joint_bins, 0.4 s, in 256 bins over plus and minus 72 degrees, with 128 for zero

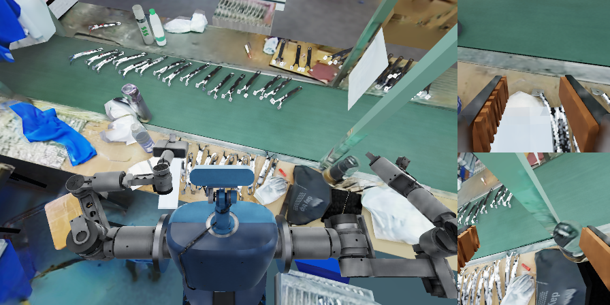R joints 112 -3 -114 102 119 57, 239 -491 412, 79 0 -62, -34 -84 -42, 68. L joints -20 56 -120 -33 88 -84, 460 233 122, 75 3 -66, -2 -100 -7, 33. Camera -26 -15 1078, 40 0 -92, 0 -100 0

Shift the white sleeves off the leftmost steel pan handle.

128 128 128 128 128 128 255 158 133 134 173 123 120 123
